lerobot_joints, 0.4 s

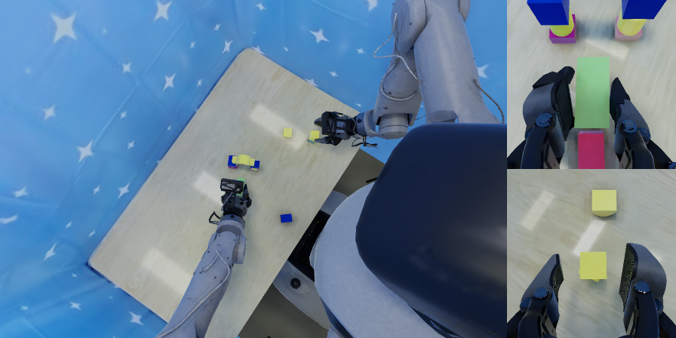R joints 23 -47 -108 -125 14 24 -64, 247 -281 85, 65 41 -64, 53 -85 1, 55. L joints 11 -54 38 -97 19 12 10, 362 25 50, 37 -70 -61, -89 -47 0, 29. Camera 260 88 1032, 10 -14 -98, -82 -57 0
{"right_j1.pos": 23.1, "right_j2.pos": -47.0, "right_j3.pos": -108.2, "right_j4.pos": -125.5, "right_j5.pos": 14.3, "right_j6.pos": 23.7, "right_j7.pos": -63.7, "right_grip.pos": 45, "left_j1.pos": 10.9, "left_j2.pos": -53.9, "left_j3.pos": 38.1, "left_j4.pos": -97.4, "left_j5.pos": 18.8, "left_j6.pos": 12.0, "left_j7.pos": 9.6, "left_grip.pos": 24}

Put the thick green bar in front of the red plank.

{"right_j1.pos": 15.6, "right_j2.pos": -45.6, "right_j3.pos": -102.4, "right_j4.pos": -120.1, "right_j5.pos": 14.6, "right_j6.pos": 23.9, "right_j7.pos": -62.9, "right_grip.pos": 42, "left_j1.pos": 12.9, "left_j2.pos": -55.2, "left_j3.pos": 38.5, "left_j4.pos": -95.0, "left_j5.pos": 19.1, "left_j6.pos": 12.1, "left_j7.pos": 10.6, "left_grip.pos": 17}
